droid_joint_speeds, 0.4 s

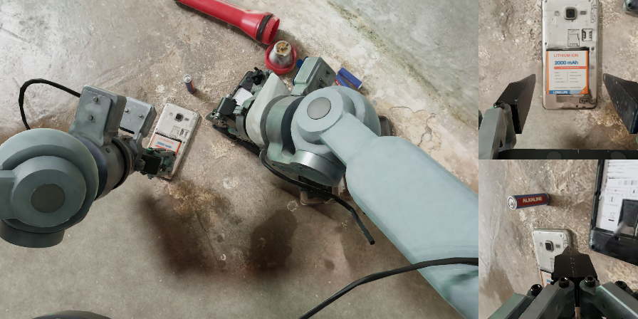R joints -30 74 -48 60 113 -26 15, 399 116 40, 9 62 -78, -8 -78 -63, 0. L joints 47 -43 44 -100 -88 12 -53, 314 178 58, 36 -1 -93, 1 -100 1, 62. Camera 216 -16 706, 19 8 -98, 35 -94 -1

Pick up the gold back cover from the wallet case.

[0.20, -0.25, -0.15, 0.31, -0.06, -0.12, 0.17, 0.86, -0.01, 0.04, -0.02, -0.09, -0.03, 0.02, -0.05, 0.39]
